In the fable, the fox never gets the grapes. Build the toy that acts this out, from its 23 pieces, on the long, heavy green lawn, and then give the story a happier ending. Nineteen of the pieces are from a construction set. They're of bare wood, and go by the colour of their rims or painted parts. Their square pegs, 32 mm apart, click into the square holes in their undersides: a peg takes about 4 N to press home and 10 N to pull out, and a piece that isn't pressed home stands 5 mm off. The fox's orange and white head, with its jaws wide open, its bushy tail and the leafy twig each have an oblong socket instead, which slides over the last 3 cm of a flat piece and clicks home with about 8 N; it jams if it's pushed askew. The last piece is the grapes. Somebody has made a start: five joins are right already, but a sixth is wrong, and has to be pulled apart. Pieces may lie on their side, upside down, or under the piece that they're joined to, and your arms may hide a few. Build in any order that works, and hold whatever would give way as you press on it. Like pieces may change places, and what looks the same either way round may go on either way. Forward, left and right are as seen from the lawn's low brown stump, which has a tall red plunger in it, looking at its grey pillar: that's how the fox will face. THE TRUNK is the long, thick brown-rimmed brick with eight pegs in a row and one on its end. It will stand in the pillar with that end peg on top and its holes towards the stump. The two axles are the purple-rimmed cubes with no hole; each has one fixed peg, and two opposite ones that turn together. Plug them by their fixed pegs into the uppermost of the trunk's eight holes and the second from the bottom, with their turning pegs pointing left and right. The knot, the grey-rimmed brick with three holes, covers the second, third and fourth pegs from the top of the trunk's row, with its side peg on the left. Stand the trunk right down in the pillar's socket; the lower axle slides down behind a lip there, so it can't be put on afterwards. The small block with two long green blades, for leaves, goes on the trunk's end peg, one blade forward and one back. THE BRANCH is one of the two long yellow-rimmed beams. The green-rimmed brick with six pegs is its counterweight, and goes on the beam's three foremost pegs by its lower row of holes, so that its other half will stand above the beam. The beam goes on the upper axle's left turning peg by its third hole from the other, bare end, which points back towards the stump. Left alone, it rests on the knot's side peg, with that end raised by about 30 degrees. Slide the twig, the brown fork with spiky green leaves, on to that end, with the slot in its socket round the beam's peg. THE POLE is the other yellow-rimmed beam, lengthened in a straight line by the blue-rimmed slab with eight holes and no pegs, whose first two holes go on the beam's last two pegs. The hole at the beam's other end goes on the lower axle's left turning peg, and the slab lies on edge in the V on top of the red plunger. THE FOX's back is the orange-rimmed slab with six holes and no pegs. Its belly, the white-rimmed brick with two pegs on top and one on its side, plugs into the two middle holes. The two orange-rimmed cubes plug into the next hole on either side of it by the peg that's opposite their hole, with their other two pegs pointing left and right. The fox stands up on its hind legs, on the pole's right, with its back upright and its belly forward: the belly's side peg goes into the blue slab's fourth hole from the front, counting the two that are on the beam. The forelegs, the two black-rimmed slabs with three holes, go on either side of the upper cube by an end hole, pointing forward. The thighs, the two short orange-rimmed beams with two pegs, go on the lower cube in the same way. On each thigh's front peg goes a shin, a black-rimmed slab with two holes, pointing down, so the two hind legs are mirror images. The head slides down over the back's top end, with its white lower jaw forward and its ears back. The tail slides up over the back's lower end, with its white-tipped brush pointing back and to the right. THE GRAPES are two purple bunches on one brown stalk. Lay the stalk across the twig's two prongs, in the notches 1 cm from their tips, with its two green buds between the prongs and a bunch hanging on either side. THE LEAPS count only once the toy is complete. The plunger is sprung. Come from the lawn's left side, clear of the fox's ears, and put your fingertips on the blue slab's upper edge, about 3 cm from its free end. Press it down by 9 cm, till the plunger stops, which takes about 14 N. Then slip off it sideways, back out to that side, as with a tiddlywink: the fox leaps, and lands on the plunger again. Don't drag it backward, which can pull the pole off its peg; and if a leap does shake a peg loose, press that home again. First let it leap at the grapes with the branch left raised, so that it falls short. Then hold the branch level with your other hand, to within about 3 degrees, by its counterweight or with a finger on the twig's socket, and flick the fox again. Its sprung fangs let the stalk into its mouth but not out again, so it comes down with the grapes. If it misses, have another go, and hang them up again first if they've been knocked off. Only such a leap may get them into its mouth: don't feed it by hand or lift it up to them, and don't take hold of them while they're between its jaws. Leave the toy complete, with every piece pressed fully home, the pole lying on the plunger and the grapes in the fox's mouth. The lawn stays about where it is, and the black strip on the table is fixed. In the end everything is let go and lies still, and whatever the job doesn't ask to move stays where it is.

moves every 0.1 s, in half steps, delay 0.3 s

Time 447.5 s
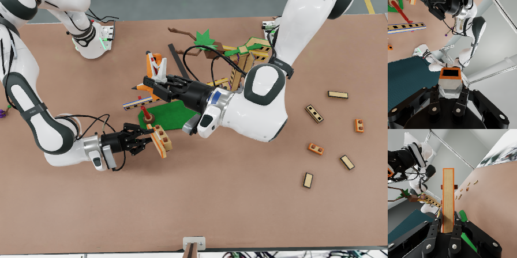C570 R464702320597509523507580441032e354633396 L468637339412510546460433437053e592630410

R539470511541504488490 L506574532460502500490
R533474509540504487490 L512578534463502500490
R530472507540502487490 L514582535463502500490
R528474509538502489490 L512578534463500500490
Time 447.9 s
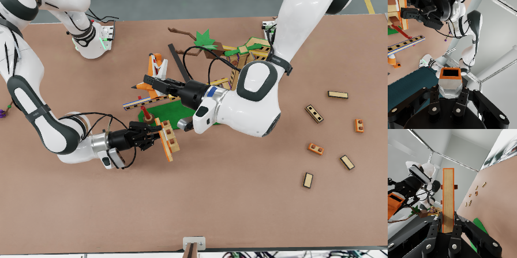C570 R472692319598493519515591460032e355635395 L467646343413516547462419456053e591627413

R527472508540500487490 L514584538463502500490e509454542
R525472506540500487490 L516586539461502499490
R522474507537500487490 L517586538461502499490
R516488509529500492490 L515562526470500497490
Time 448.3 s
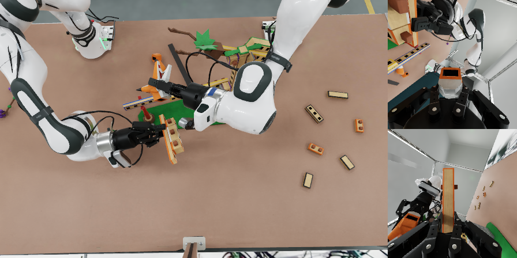C570 R477685318597481515522594475032e355636394 L468657347413520546463413468053e592624416

R514492511526498492490 L517552518474500498490
R513494510525498494490 L518546509474500498490
R512496511525498494490 L518546503474500498490
R512498511524498495490 L516542505477500498490
